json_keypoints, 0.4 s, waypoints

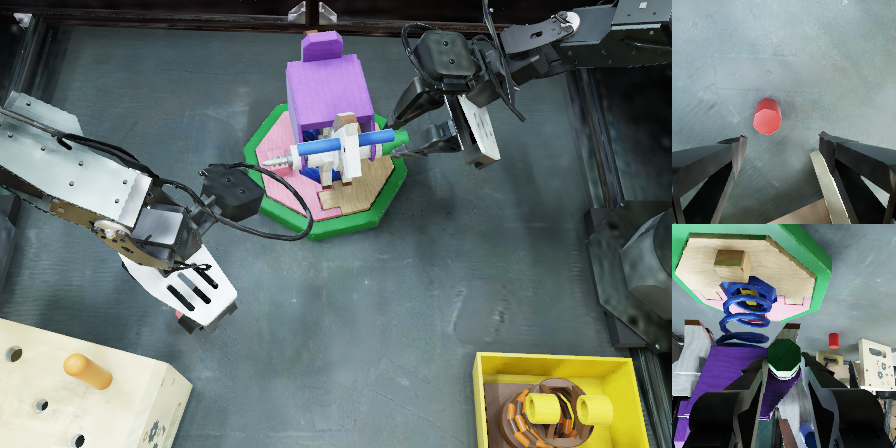R 123 -103 139, -11 73 -67, -97 -23 -9, 26. L -67 127 86, -1 -7 -100, -67 -74 6, 49. Camera -261 -11 699, 44 -4 -90, 1 -100 5
{"right": {"points": [136.0, -191.1, 219.7, 145.0, -98.1, 141.0, 100.6, -108.7, 136.8]}, "left": {"points": [-65.7, 135.8, 205.2, -90.1, 101.5, 87.7, -44.1, 152.8, 83.4]}}

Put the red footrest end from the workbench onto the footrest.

{"right": {"points": [136.1, -191.3, 219.5, 132.5, -101.2, 139.7, 113.1, -105.8, 137.9]}, "left": {"points": [-58.0, 151.4, 154.7, -79.2, 132.0, 33.1, -34.6, 185.7, 36.8]}}
